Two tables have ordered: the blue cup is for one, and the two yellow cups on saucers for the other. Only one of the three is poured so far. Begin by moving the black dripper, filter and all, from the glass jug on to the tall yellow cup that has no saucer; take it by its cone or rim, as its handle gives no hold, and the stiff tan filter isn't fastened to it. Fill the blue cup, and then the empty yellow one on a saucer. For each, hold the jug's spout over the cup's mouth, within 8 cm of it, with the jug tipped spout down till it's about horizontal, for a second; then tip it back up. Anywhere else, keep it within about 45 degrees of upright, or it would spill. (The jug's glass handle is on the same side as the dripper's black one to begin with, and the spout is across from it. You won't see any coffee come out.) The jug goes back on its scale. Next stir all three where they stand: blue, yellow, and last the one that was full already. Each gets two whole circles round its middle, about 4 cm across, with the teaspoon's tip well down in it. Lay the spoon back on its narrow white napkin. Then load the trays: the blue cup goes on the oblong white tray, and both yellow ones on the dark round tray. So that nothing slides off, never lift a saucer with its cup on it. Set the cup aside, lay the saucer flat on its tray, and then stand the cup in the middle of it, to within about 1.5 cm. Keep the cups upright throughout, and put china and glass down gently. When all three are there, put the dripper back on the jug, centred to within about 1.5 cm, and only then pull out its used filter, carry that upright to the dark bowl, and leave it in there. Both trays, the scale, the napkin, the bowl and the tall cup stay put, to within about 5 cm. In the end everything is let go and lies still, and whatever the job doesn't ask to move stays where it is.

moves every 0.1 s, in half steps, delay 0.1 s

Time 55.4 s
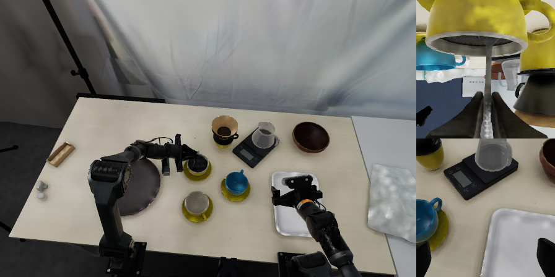C556 R573708339490566574599500514099 L492726378587547511489496599007

L524492457
L538494466
L549496483
L552500499
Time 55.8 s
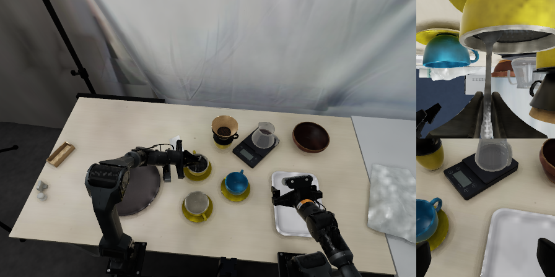C556 R573708339490566574599500514099 L496725372588546511490496599007

L547500519
L542498536
L525500551
L509504556
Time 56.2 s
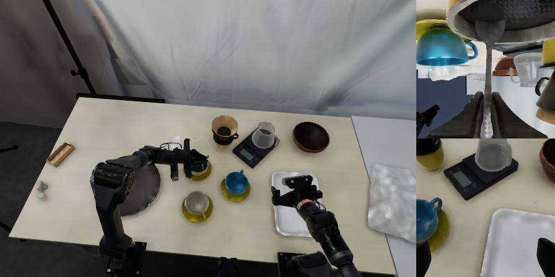C556 R573708339490566574599500514099 L503724376588545511490494599007

L487506551
L472508544
L457508526
L451506511
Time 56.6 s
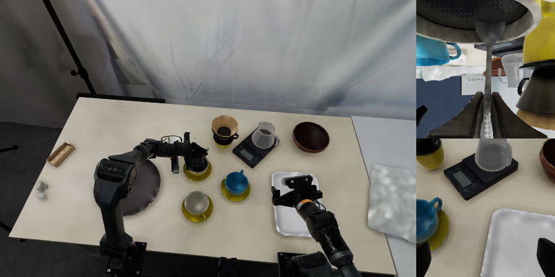C556 R573708339490566574599500514099 L500725383588546513488494599007

L453506489
L458506472
L471506456
L485500447
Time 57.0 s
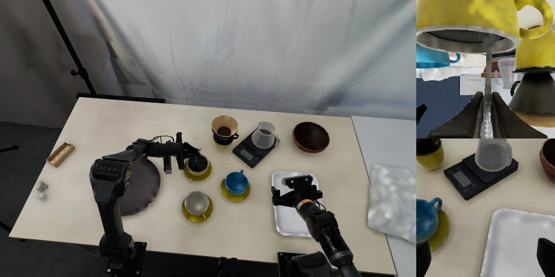C556 R573708339490566574599500514099 L493726381588546513488496599007

L507498446
L521496451
L538496468
L549498481
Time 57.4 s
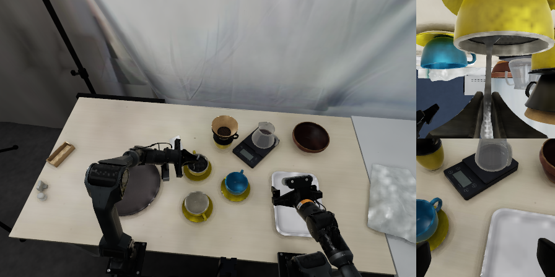C556 R573708339490566574599500514099 L494725373588546511490496599007

L552500501
L549500517
L538498536
L527500551
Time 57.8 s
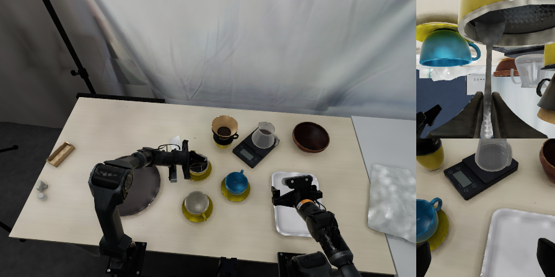C556 R573708339490566574599500514099 L502724374588546511491494599007

L505504556
L491506553
L472508540
L458508528
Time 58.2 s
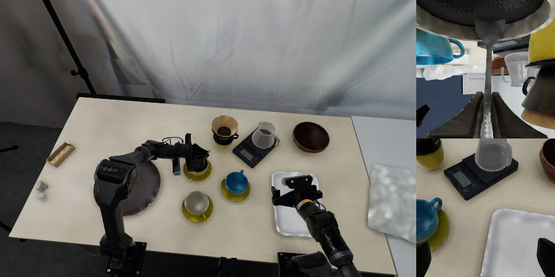C556 R573708339490566574599500514099 L502724382588546513489494599007

L452506507
L452506493
L460506472
L467504456
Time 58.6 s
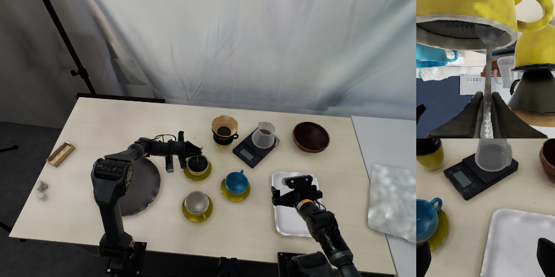C556 R573708339490566574599500514099 L494725383588546513488496599007

L489500447
L505498444
L524492459
L539484474
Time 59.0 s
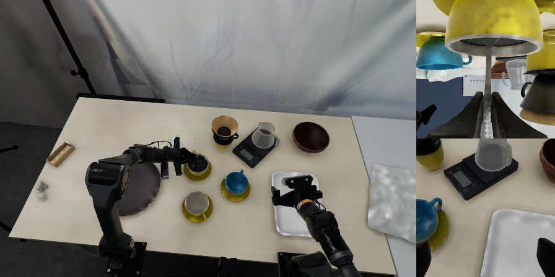C556 R573708339490566574599500514099 L492725375588546511489496599007

L540460500
L533442520
L516432531
L502432528
